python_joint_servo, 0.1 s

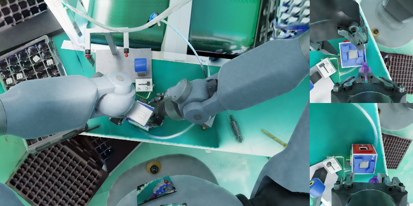R joints -127 -50 67 132 -64 14 -25, 310 -44 132, 20 39 -90, -74 66 13, 54. L joints 128 76 -79 -113 -34 29 44, 327 21 120, 0 1 -100, -64 77 0, 6. Camera 154 -17 1129, 17 -6 -98, -33 -94 0
right.servo_j([-2.223, -0.866, 1.174, 2.297, -1.124, 0.252, -0.429])
right.gripper.move(0.054)
left.servo_j([2.229, 1.319, -1.378, -1.966, -0.602, 0.502, 0.768])
left.gripper.move(0.006)

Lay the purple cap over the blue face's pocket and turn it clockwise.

right.servo_j([-2.263, -0.765, 1.078, 2.337, -1.329, 0.154, -0.394])
right.gripper.move(0.076)
left.servo_j([2.274, 1.388, -1.446, -1.919, -0.684, 0.604, 0.753])
left.gripper.move(0.000)
